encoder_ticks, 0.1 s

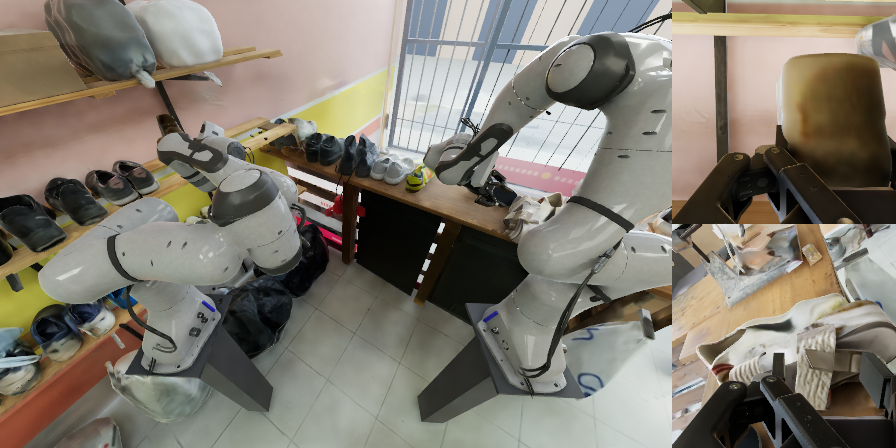R joints -4 23 17 -125 -57 90 11, 432 -593 156, -28 -88 -39, -69 46 -56, 60. L joints 76 -79 -90 -161 -18 177 -70, 493 614 325, 50 84 -19, -86 51 -1, 60. Camera -313 -2 716, 72 5 -69, 5 -100 -2
2006,2304,2242,620,1395,3072,2174,60,2913,1145,1027,222,1844,4061,1248,60

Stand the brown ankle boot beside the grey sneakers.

2015,2409,2223,669,1331,3114,2202,60,3131,1204,974,308,1861,4193,1262,21
